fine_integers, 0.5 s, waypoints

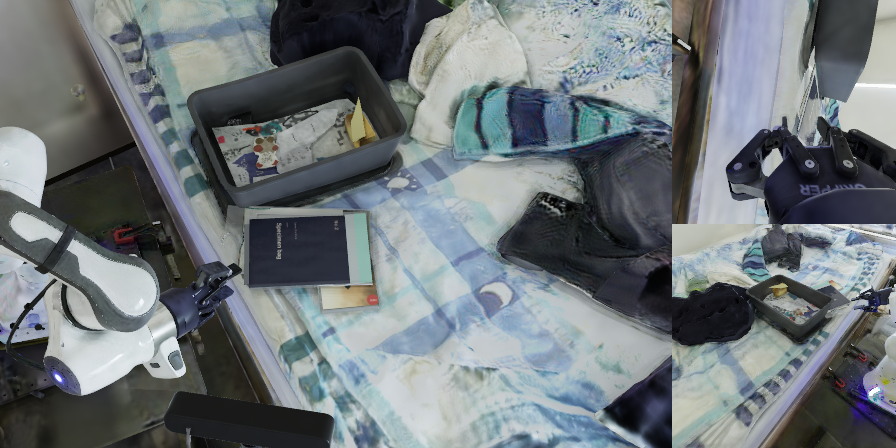R 289 -207 81, 76 39 -51, 47 21 86, 49. Camera 252 -745 1173, 20 45 -87, 92 -40 0
28914,-20692,8123,12654,19989,11562,4882

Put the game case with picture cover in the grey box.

29297,-21264,6647,12467,19865,11359,4803
